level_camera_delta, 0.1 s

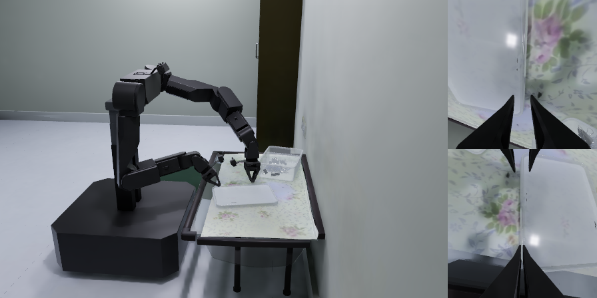R -26 803 1712, 64 77 -4, 12 -15 -98, 2. L 136 788 1733, 3 98 -19, -13 19 97, 28. Camera 828, 0 34 94, 100 0 0

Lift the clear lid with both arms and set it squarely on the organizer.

R500500500500500500498 L495509500499501501501
